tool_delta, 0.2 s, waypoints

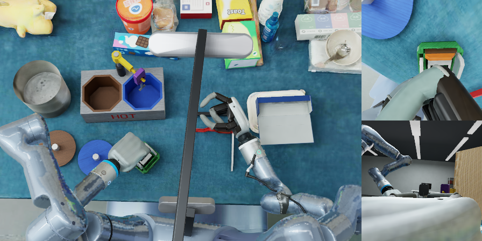R 58 1162 393, -93 -37 0, 3 -8 100, 20, tips -13 103 113, -28 124 134, -31 81 85, -49 78 81, -63 79 64. L -131 1305 281, 19 95 -23, 69 3 72, 5, tips 12 103 108, 35 114 131, 29 80 71, 47 78 67, 63 84 55. Camera 1356, 0 95 30, 100 0 0

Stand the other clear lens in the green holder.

R500500500501500500506t500500499i500499500m500500500r500500500 L503500513500500500495t500500500r500500500
